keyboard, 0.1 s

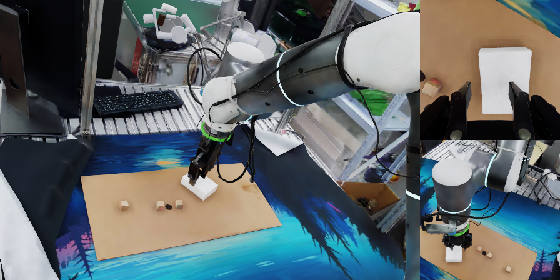R 187 756 813, 0 100 -1, 62 1 79, 48. Camera 812, 17 58 79, 96 -29 0

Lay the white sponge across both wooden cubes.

> d3 w2
